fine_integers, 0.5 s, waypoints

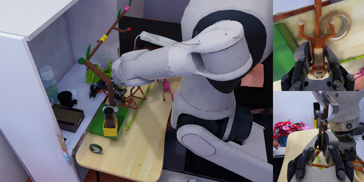R 318 -59 155, 25 95 16, 97 -25 -3, 8. L 424 -58 22, 20 -19 -96, -23 -96 14, 33. Camera 53 802 957, 22 -69 -69, -95 -30 0
31757,-5922,15497,-12717,-9474,-14573,774,42426,-5766,2178,29369,-3184,3372,3333

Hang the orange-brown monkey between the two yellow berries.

32394,-6115,16415,-13969,-6340,-12057,0,42358,-5816,3316,29351,-3205,3413,0
